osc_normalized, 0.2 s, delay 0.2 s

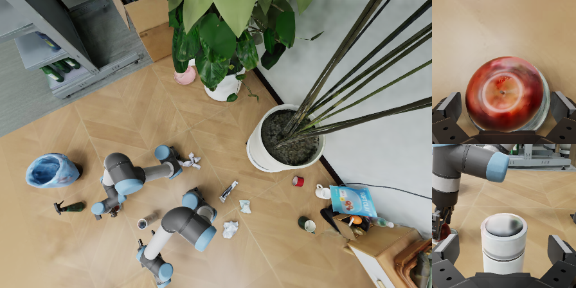R -343 -240 247, -4 97 -25, 100 5 0, 85. L -566 68 46, -25 0 -97, -1 100 1, 85. Camera 222 -190 1437, 12 19 -97, 85 -53 0

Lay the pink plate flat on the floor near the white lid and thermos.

[0.000, 0.000, 0.000, 0.000, 0.000, 0.000, -1.00, 0.038, 0.009, 0.261, 0.000, 0.000, 0.000, -1.00]
